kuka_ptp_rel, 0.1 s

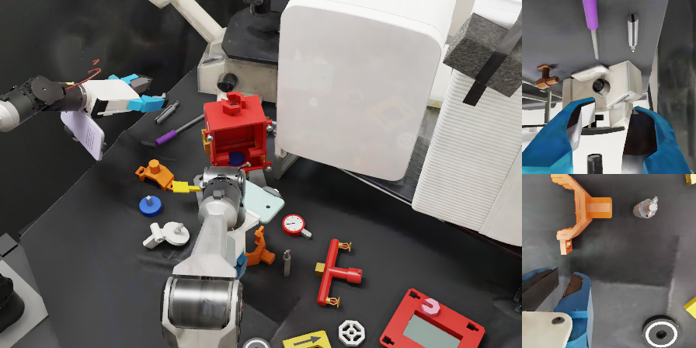R joints 33 100 -74 -1 64 165, 291 -89 43, 8 0 -100, 3 -100 0, 18. L joints 14 96 -69 -40 27 13, 541 273 144, 81 -14 -57, 21 98 6, 38. Camera -191 -482 1119, 53 34 -78, 54 -84 0

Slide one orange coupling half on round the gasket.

R: PTP_REL {A1 -0.45, A2 1.18, A3 -0.74, A4 0.05, A5 -0.33, A6 -0.39}
R: GRIP(17.5)
L: GRIP(38.9)
